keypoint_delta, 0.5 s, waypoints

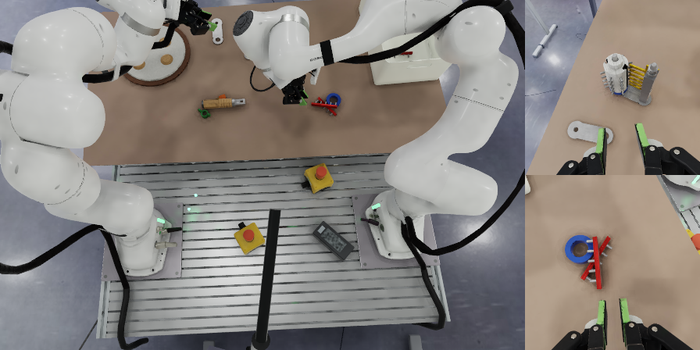R 118 1021 559, 50 86 -12, -23 0 -97, 19. L -169 930 775, 65 70 29, 42 0 -91, 40. Camera 1083, -1 96 29, 100 1 0

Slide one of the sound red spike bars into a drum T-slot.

R515500516486507501489507509 L500500500502500496498500504
